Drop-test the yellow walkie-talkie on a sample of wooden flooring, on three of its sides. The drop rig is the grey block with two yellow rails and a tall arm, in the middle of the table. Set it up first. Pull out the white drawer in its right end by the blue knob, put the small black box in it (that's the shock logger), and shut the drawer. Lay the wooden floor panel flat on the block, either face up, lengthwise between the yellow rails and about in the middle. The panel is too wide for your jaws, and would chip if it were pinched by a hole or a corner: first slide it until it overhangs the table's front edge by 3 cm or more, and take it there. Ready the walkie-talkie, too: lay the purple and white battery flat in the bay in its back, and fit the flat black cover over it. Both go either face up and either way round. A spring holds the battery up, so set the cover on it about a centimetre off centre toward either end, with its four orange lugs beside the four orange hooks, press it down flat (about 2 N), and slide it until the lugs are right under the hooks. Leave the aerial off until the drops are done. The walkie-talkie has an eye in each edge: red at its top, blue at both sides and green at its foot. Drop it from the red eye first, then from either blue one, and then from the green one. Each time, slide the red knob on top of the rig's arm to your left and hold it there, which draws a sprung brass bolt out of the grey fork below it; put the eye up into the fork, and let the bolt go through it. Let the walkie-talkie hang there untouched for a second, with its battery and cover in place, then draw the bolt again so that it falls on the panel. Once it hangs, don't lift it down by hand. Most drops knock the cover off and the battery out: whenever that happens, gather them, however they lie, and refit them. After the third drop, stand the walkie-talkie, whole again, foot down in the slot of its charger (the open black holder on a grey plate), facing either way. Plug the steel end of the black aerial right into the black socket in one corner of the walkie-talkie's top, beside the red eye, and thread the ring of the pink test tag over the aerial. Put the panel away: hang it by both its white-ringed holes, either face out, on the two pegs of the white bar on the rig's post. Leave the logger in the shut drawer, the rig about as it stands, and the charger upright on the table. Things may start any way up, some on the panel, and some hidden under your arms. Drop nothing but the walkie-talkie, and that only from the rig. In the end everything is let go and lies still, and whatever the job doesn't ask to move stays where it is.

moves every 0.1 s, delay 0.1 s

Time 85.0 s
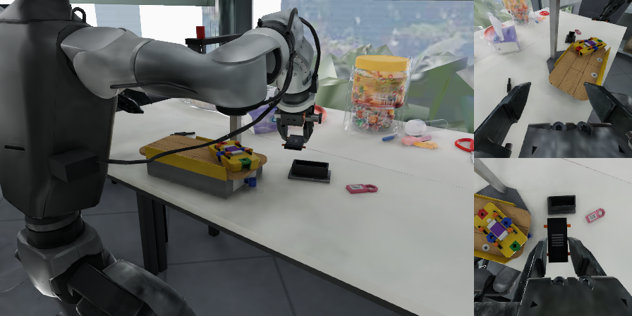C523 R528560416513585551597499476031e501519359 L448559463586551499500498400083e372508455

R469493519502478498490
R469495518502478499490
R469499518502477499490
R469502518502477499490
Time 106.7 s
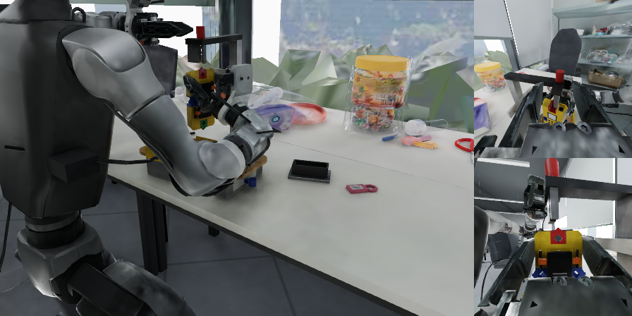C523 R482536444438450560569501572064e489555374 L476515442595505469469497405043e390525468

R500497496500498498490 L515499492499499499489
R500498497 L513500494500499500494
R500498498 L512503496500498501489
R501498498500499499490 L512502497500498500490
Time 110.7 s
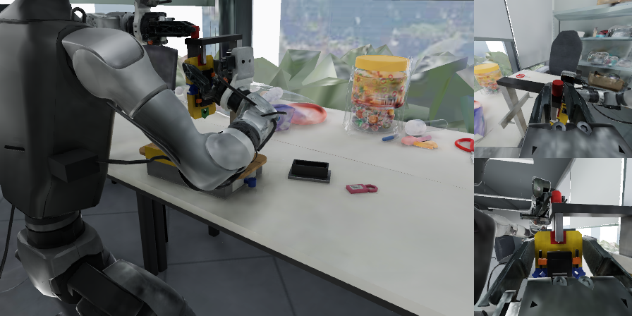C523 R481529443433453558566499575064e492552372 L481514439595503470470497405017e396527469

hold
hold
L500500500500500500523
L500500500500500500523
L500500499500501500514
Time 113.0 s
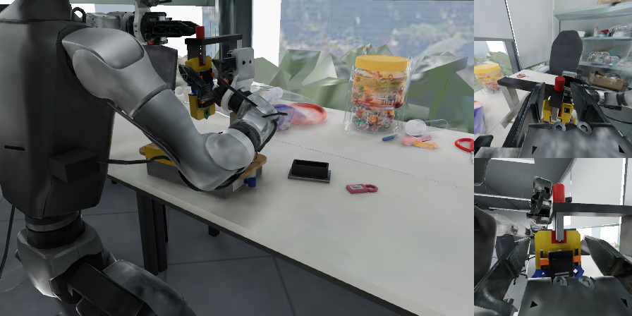C523 R483531441433453558566498575085e492552372 L481514440595503470470497405039e396527469

R521509485496503498500
R520509484492505496500
R520508484487508493500
R518506486485510492500
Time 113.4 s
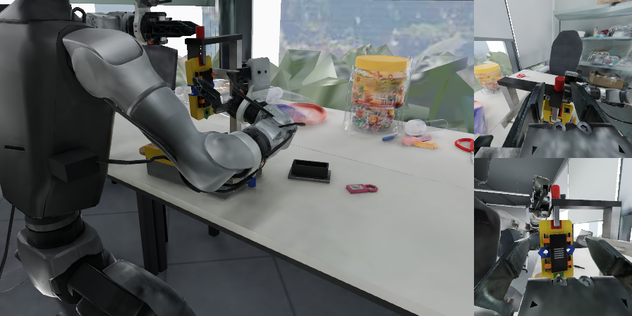C523 R490535435434460563569501573085e493549366 L481514440595503470470497405039e396527469

R516503487484511491500
R515502488484511491500
R516501488484511491500
R516501488484511491500
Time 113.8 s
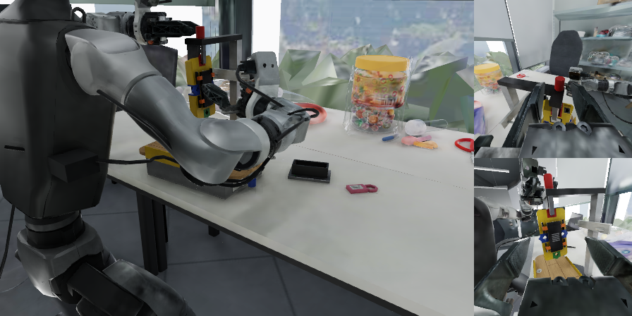C523 R495538430439484578578507563085e494540356 L481514440595503470470497405039e396527469

R517501488484511491500 L503500498500500500492
R517501489484511491500 L506500496500500500492
R517501489484511490500 L508501495500500500486
R517501488484511490500 L509502497500499500490
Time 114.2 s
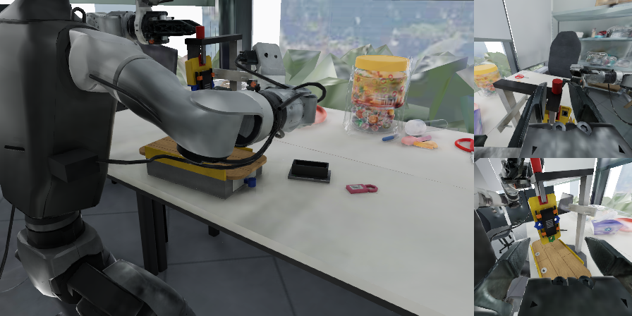C523 R501541424449509585586510550085e494529349 L482514438595502468469496405030e398528469

R518500488485511490500 L506502499500499500482
R519498489485511489500 L503502501501499500486
R520497489485511488500 L500502500501500500492
R520498489484511487500 L500502500501500500493
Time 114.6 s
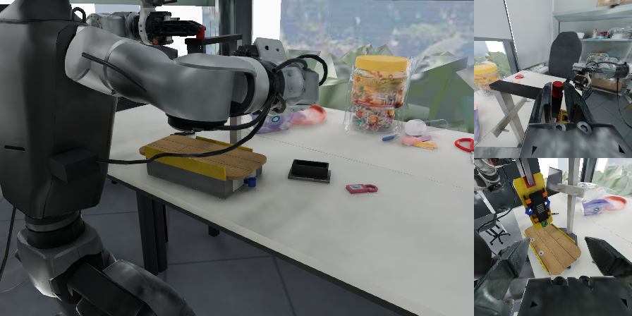C523 R506543419462533586592510537085e492520345 L484514437595502469469496405017e400528470

R520499488484511487500 L500502500501500500493
R519500488484511488500
R516499491489508492500
R514500493491507493500 L499502502
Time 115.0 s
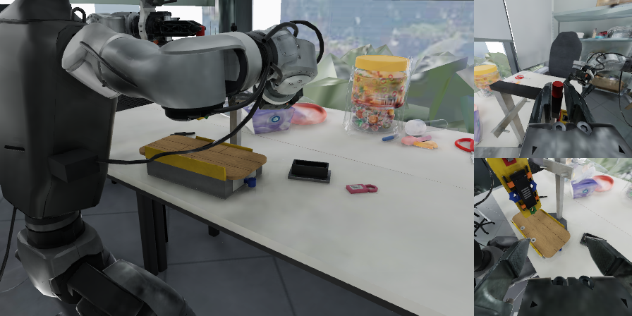C523 R511544414476553581597504526085e490516343 L484514437595502469469496405017e400528470

R513500493491507494500 L497502503
R512501492491507494500 L496502503
R512501492492507494500 L496502504
R510500494495505496500 L497502504
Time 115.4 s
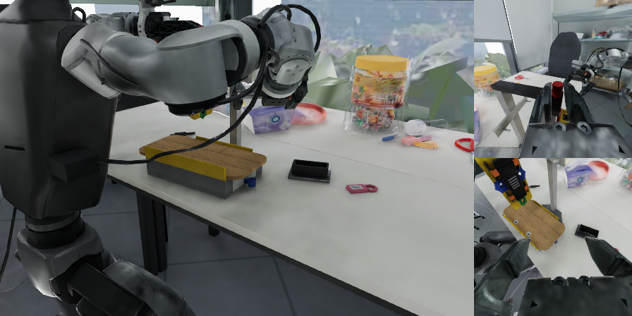C523 R513544412486563576598500519085e490515343 L483514438595501469469497405017e399528469

R508499497497504497500 L495502504
R506499498499503499500 L494502506
R505499498 L494502506
R505498499 L496502504
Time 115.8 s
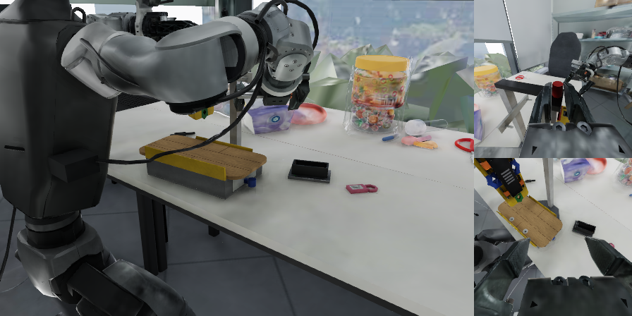C523 R514544411488565575598499517085e490515343 L481514439595501469469497405017e397528469

R505498499 L498502503
R504499499 L499502502
R503499499 L499502502
R502499499 L499502502
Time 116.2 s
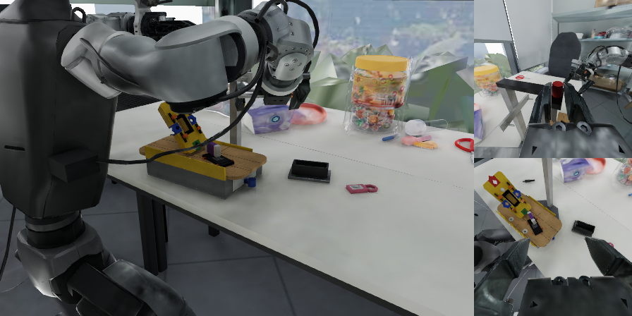C523 R514544411488566575599499517085e490514343 L481514439595501469469497405017e396528469

L499502502
L500502502
L500502502
L500502502
L500502502
L500502502
L500502502
L500502502
L500502502
L500502502
R500515501503499500484 L500502502500499501526
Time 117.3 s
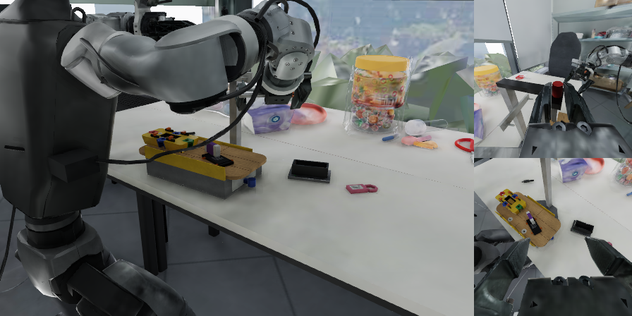C523 R515544411489566575599498516085e490515343 L481514439595501469469497405017e396528469

R500530501505497501484 L500502502500499501526
R500540501507496501491 L500499502499499500516
R499530501505497501500 L500497500
R491528507503494500488 L500497499
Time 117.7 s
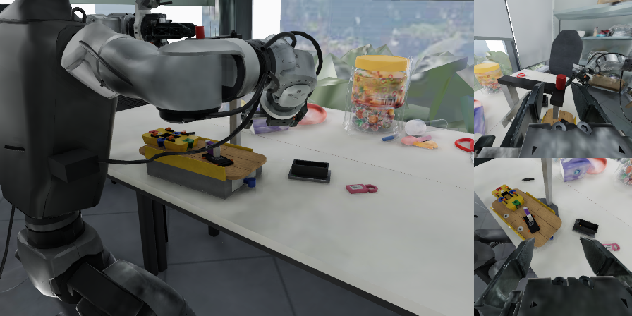C523 R515553411487561578598498518070e490517343 L481515440595503470470496405041e395528469

R483529513502491500488 L500497499
R485522510501492500493 L500498499
R481518510495489499493 L491499499
R477514514491485497494 L483500499501500500500
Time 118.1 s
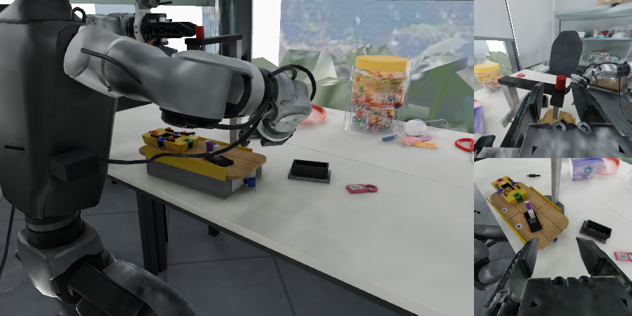C523 R512561415481560578596497526056e492519345 L481515440595502470471496405041e395528469

R472511519489482497491 L485500498
R471514514488485499493 L493498495
R473516508488488500500 L498498496
R481515501490493501500 L499501498
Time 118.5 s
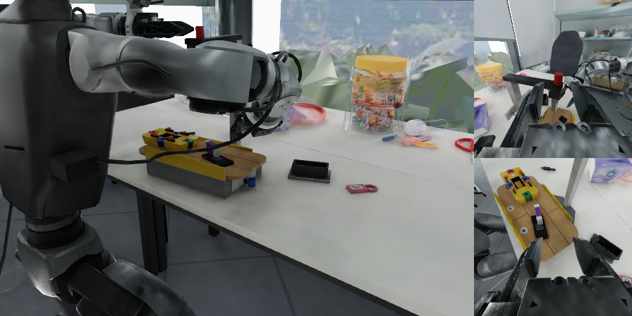C523 R505562424471567569590493544046e497518352 L477515440596502471471497404041e391527468

R485512501492494500494
R487507503493494500494
R486505505495493499500
R488505503495494499500
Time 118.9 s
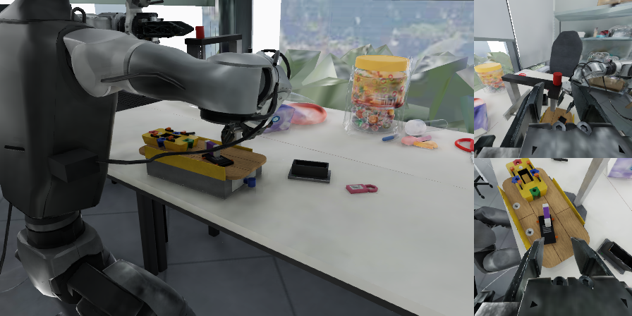C523 R500564426467572561586496551041e499522356 L477515440596502471471497404041e391527468

R490505502496494499500
R491503503496495499500
R491503503496495499500
R491502503496495499500
